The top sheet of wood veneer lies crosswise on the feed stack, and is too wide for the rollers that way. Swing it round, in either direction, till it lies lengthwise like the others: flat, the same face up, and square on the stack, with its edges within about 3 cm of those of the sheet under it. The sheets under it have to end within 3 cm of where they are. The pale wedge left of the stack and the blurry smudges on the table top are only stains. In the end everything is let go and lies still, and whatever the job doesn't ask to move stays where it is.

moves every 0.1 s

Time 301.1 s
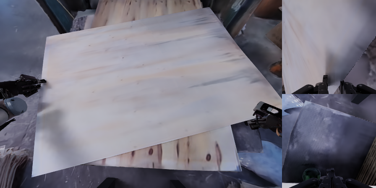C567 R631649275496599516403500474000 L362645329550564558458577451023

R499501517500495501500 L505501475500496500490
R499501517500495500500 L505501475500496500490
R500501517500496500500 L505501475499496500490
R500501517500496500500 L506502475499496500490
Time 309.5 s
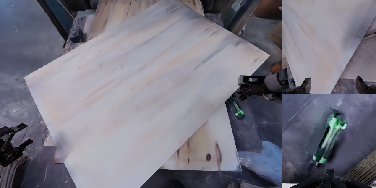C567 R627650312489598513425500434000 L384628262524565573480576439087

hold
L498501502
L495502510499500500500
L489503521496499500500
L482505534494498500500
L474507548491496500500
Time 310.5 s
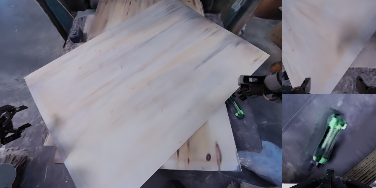C567 R627650312489598513425500434000 L372631283519574564483567428087

L448515590479493502500
L446516590478493503500
L446517589477493503500
L446517585476493504500
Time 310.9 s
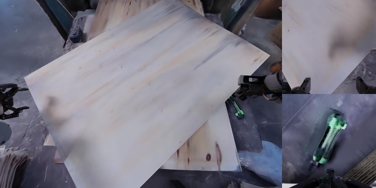C567 R627650312489598513425500434000 L359634305514585551486553416087

L447517580475494504500
L449517573475494505500
L452516565475495505500
L455516557476495505500
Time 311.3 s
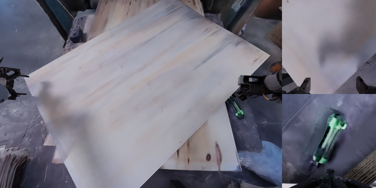C567 R627650312489598513425500434000 L347638323509594533489534407087

L459515549477496505500
L462514540478497505500
L467512533480497505500
L471511525482498504500
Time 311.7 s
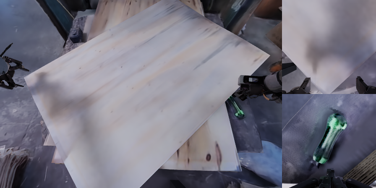C567 R627650312489598513425500434000 L337641334504599516490516402087

L476510519484498504500
L480508514486499503500
L485507509489499503500
L489506506491499502500
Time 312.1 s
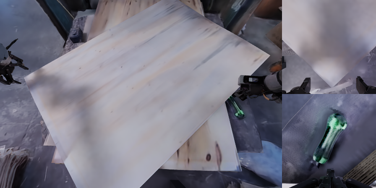C567 R627649312489598513425500434000 L333642337501600505491505401087

L493505504494500502500
L496504502497500501500
L499503501
L500503501
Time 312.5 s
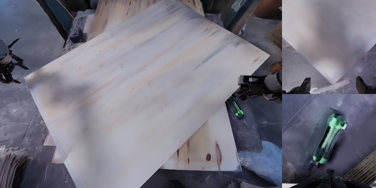C567 R627649312489598513425500434000 L331643338500600500491500400087

L500502501
L500502501
L500502501
hold
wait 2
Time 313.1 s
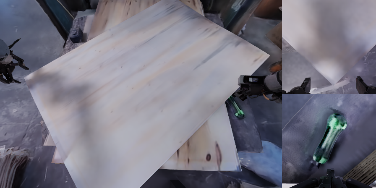C567 R627649312489598513425500434000 L331643338500600500491500400087

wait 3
L501506499
L501511499
R500499499 L502517498
L502522498
R501499499 L503524497
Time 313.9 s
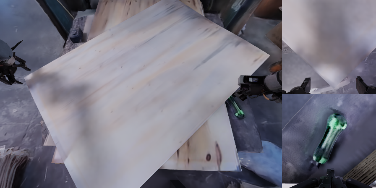C567 R627649312489598513425500434000 L331647338500600500491500400087

L502520498
R501499498500501500500 L508515498
R502499498 L513510498
R501499498 L515507498
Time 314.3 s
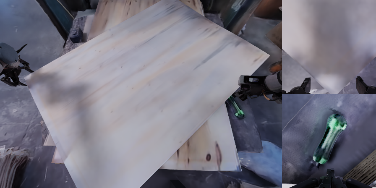C567 R627649312489598513424500434000 L332651338500600500491500400087

R501499501 L513503492499498500500
R501500504500499500500 L510499487
R500500507500498500500 L507499482500497500500
R500500509500497500500 L506498478500496500500
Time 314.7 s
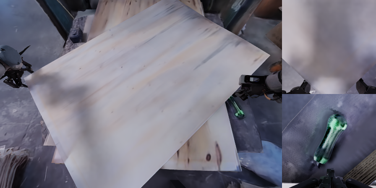C567 R627649312489598513424500435000 L335652335500600500493500400087

R499501510499496500500 L505498476500496500500
R498501511500495500500 L505498475500496500500
R498501511500495500500 L504498475500496500500
R498501510500495500500 L504498475500496500500
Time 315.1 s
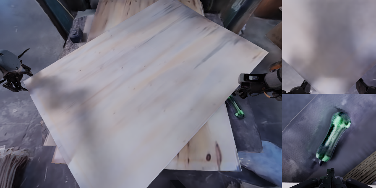C567 R627649315488599513427500432000 L337652330500600500496500400087

R498501510500496500500 L504498475500496500500
R498501510500496500500 L504498475500495500500
R498501511500496500500 L504499475500495500500
R498501511500496500500 L504499474500495500500
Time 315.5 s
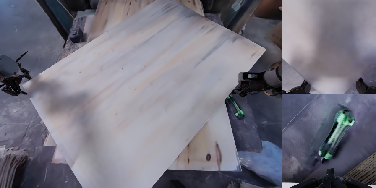C567 R627649317488599512429500430000 L338652324500600499499499400087

R498501511500496500500 L504499474500496500500
R498501510500496501500 L504498475500496500500
R498501510500496501500 L505498475501496500500
R498501510500495501500 L505498475501496500500
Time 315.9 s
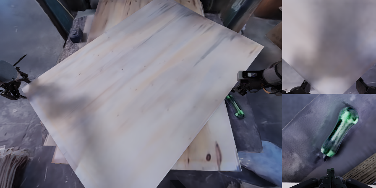C567 R627649319488598512431500428000 L339652318500600500503500400087

R498501510500495500500 L506498475501496500500
R498501510500495500500 L506498475500496500500
R497501510500496500500 L507498475500496500500
R498502510500496500500 L507499475500496500500
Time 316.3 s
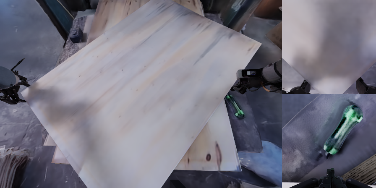C567 R627649322487598512434500425000 L340652312500600500506500400087

R498502510500496500500 L506499475500496500500
R497502510500496500500 L507499475500496500500
R497501510500496500500 L507499475500495500500
R497501510500496500500 L507499476500495500500
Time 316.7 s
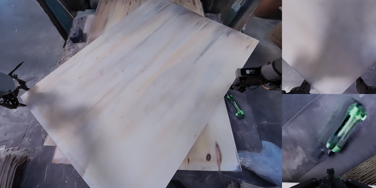C567 R627649324487598511436500423000 L342652307500600500509500400087

R497501510500496500500 L507499476500495500500
R498501510500495500500 L508498476500496500500
R498501510500495500500 L508498475500496500500
R498501510500495500500 L508498476500496500500
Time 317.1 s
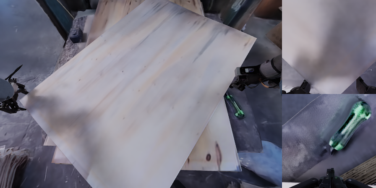C567 R626649326487599511439500421000 L343652301500600500513500401087

R497501510500496501500 L508499476500496500500
R497501510500496501500 L509499476500496500500
R497501510500496501500 L509499476500496500500
R497502509500496500500 L510499476500496499500
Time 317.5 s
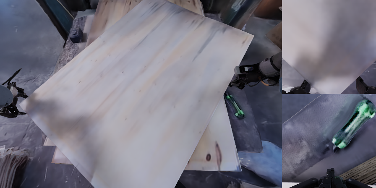C567 R626649328486598510441500419000 L345652296500600500516500401087

R497502509500496500500 L510499476500496499500
R497502509499495500500 L510499476500496499500
R497501509499496500500 L510499477500496500500
R498501509499495500500 L510499477501496500500
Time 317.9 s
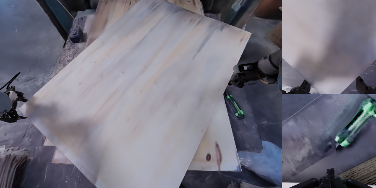C567 R626649330486599510444500417000 L347652290500600499519499402087

R498501509500496500500 L510499477501496500500
R498501509500496500500 L510499477500496500500
R497502509500496500500 L511499477500496500500
R497502509500496500500 L511499477500496500500
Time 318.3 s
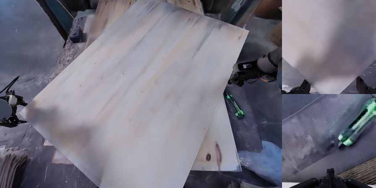C567 R626649332486599509447500415000 L349651285500600500522500402087

R497502509500495500500 L511499477500496500500
R497501509500495500500 L511499477500496500500
R497501509500495500500 L511499477500496500500
R497501509500496501500 L512499477500496500500
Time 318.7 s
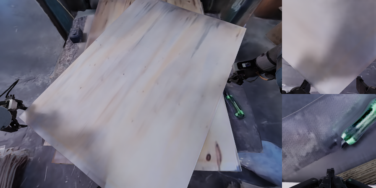C567 R625649334485599508450500413000 L352651279500600500526500403087

R497501509500496501500 L512499477500496500500
R497502509500496501500 L512499477500496500500
R497502509500496500500 L513499477500496500500
R497502509500496500500 L513499477500496500500
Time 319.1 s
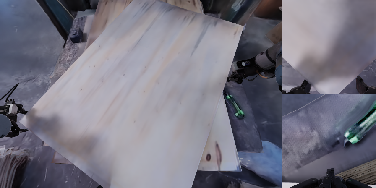C567 R625649336485598508452500412000 L354651274500600500528500404087

R497501508500496500500 L512499478500496500500
R497501508500496500500 L512499478500496500500
R497501508500495500500 L513500478500496500500
R497502508500495500500 L513500478500496500500
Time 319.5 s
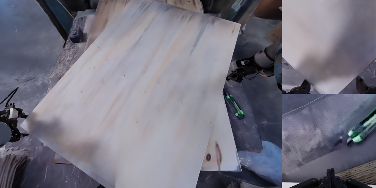C567 R625649338485599508455500411000 L357651269500600500531500405087

R497502509500495500500 L514500478500496500500
R497502509500496500500 L514499478500495500500
R497502509500496500500 L514499478500495500500
R497501508500496500500 L513499479500496500500
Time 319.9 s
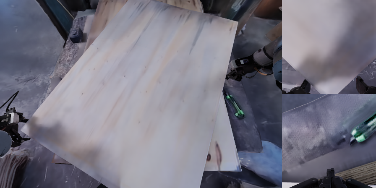C567 R624649340485599507459500409000 L361651264500600500535500406087

R497501508500496500500 L513499479500496500500
R497501508500496501500 L514499479500496499500
R497501508500495501500 L514499479501496499500
R497501508500495501500 L515499479501496499500
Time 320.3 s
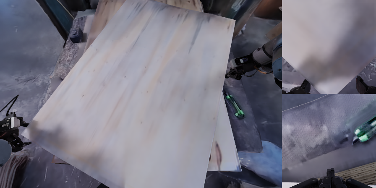C567 R624649341484599507462500408000 L364651259500600500538500408087

R497501508500495500500 L515499479501496500500
R497500508500496500500 L515499479500496500500
R497500508500496500500 L515499479500496500500
R497500508500496500500 L515499479500496500500
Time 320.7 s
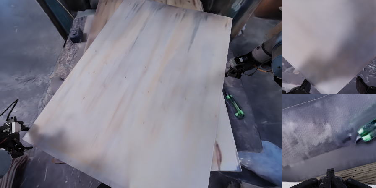C567 R624648343484598506465500406000 L367651254500600500541500409087

R497500508500496500500 L515498479500496500500
R497501508499496500500 L516498480500496500500
R497501508499496500500 L516498480500496500500
R497501508499495500500 L516499480500496500500
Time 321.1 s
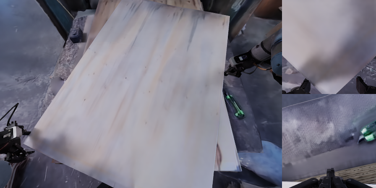C567 R623648345484599505468500405000 L371650249500600500544500410087

R497500508500495500500 L516499479500496500500
R497500508500495500500 L516499480500496500500
R497500508501496500500 L516499480500496500500
R497500509501496500500 L517499480500496500500
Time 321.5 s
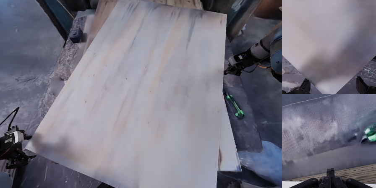C567 R623648347484599505471500404000 L374650245500600500547500412087

R497500509501496500500 L517499480500495500500
R497500509501496500500 L517499480500495499500
R497501509501495500500 L517499481500495499500
R497501509502495500500 L518499481500496499500
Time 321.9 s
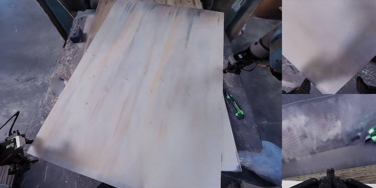C567 R623647349484599505474501403000 L378650240500600500551500414087

R497501509502495500500 L518499481500496500500
R497501509502495500500 L518499482500496500500
R497501510503496500500 L518499482500496500500
R497501511503496500500 L518499482500496500500
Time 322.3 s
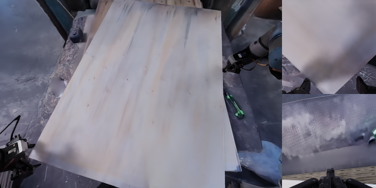C567 R623647350484598506478503403000 L382650236500600500553500415087

R498501511504496500500 L519500482500496500500
R497501512504495499500 L519500483500496500500
R497501514505495499500 L520500484500495500500
R497501515505495499500 L521500485500495500500
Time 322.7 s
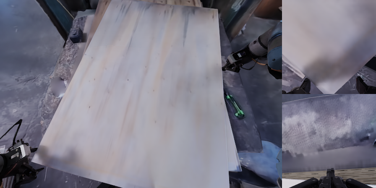C567 R622647353484598509481506402001 L387649232500600500556501417087

R497501515505495499500 L521501485499495500500
R497501518506495499500 L521501487499495500500
R497501521507495499500 L520501490500496500500
R497501524509495499500 L520500491500496499500
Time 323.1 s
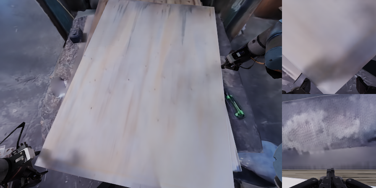C567 R622647357485598513485511402000 L392650229500600500559500420087

R497501525509495499500 L520500493500496499500
R497501526510496499500 L518500495500496499500
R498501526510496499500 L517500497500496500500
R498501527510496499500 L515500499500496500500
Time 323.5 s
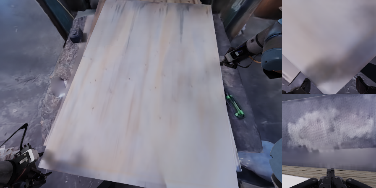C567 R622647363485597521489519402000 L396649228500600500562500422087

R498501527510497499500 L514501500500497500500
R497501527510497500500 L513501502500497500500
R497501527510497500500 L513501503
R497501526510497500500 L512500504500497500500
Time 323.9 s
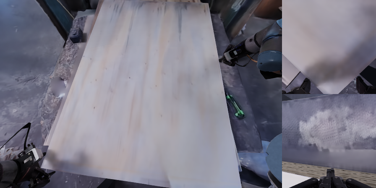C567 R622647369485595528491527404000 L399650229500600500564500423087

R497500525509497499500 L511500504
R497501519507498499500 L509500503
R497501518507498499500 L508500504
R497501517506498500500 L507500505500498500500
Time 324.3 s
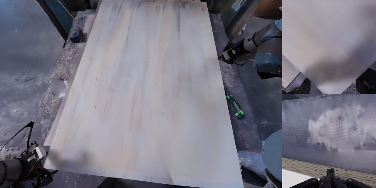C567 R622647374485593534493533406000 L402650229500600500565500424087

R497501517506498500500 L507500505
R497501517506498500500 L507499505
R498501516506498500500 L506499505
R498501515505498500500 L506499504
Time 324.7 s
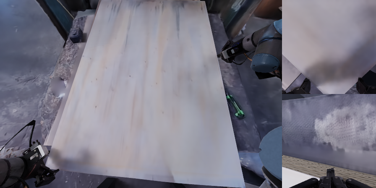C567 R622647378485591538494538408000 L403650231500600500566500425087

R498501514505499500500 L505499504500499500500
R498501510504499500500 L504500503
R498501509503499500500 L504500503
R497501509503499500500 L503500503
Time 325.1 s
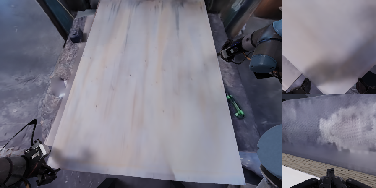C567 R622647381485590541495541409000 L404650231500600500566500425087

R497502509503499500500 L503500503
R497502509503499500500 L503499503500499499500
R497502508503499500500 L503499503
R498502507 L503499503
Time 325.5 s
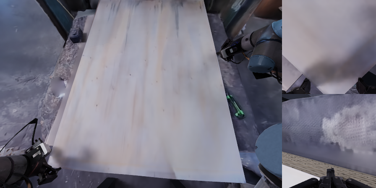C567 R621647382485589543495543410000 L405650232500600500567500425087

R498501507 L503499503
R498501506502499500500 L503499502
R498501506 L503500502
R498501506 L503500502
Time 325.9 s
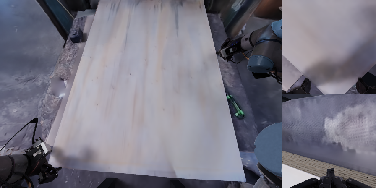C567 R621647384485588544496544410000 L405650232500600500567500426087

R498502505502499500500 L503500502500499500500
R498502505 L502500502
R497502505502499500500 L502499502
R497502505 L502499502
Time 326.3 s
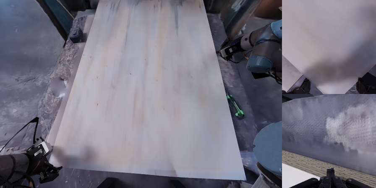C567 R621647385485588546496546411000 L406650233500600499567500426087

R497502505502499500500 L502499502
R497502505 L502499502
R497502505502499500500 L502500501
R498501505
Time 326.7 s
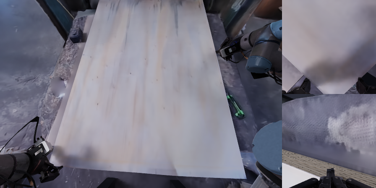C567 R621647386485587547497547412000 L406650233500600500568500426087

R498501504
R498501503
R498502502
R498502501
R498502501
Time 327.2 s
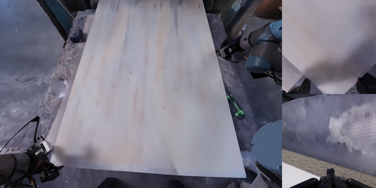C567 R621647386485587548497548412000 L407650233500600500568500426087

R498502500
R498501500
hold
hold
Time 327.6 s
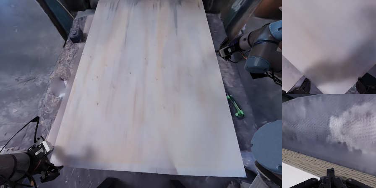C567 R621647387484586548497548412001 L407650233500600500568500426087

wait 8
R505494500 L497495498
R509490500 L494490495
R512486500 L492487493
R512481499501500500540 L492482494
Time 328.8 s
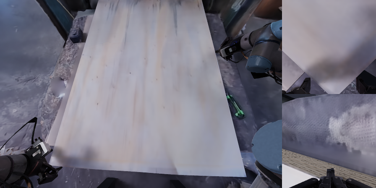C567 R622646386484587547497547412001 L405648232500600499568499426087

R510478497501500500540 L493480494
R509476496501500500540 L493478495
R508475494501500500540 L494476495
R507475494500500500540 L494476496
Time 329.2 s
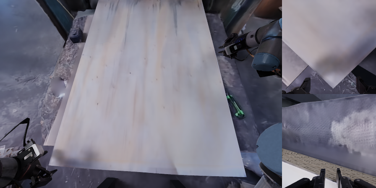C567 R624641385484586548497548412031 L404643231500600499568499426087

R506477493500500500540 L495477496
R505477493500500500540 L496477497
R504476492500500500540 L496476497
R503476492500500500540 L497476497
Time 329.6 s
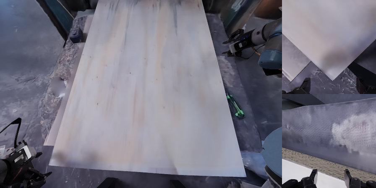C567 R625636384484587547497548412063 L403638230500600499568499426087

R503476491500500500533 L497475498
R503476491501500500518 L497475498
R503476491501500500508 L497475498
R502482493501500500506 L498481499
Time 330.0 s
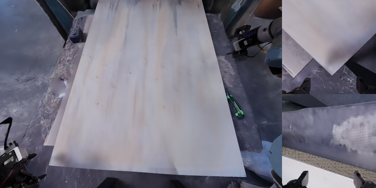C567 R626630382485587548497548412087 L402632229500600499568499426087

R501487495 L499487499
R501492497 L499492500
R501495499 L500496500
R500497500 L500497500
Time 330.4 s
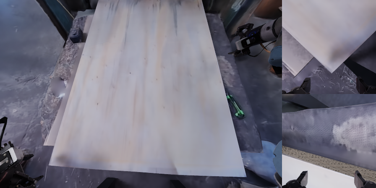C567 R626628381485586548497548412088 L402630229500600499568499426087

R500498500 L500498501
hold
hold
hold
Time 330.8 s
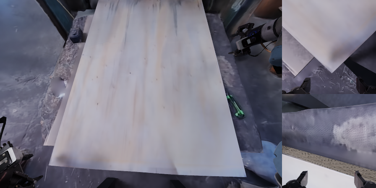C567 R626628381484586548497548412088 L402629229500600500568500426087

hold
hold
hold
hold
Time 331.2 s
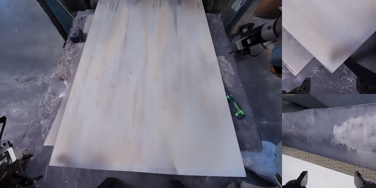C567 R626628381484586548497548413088 L402629229500600500568500426087

hold
hold
hold
hold
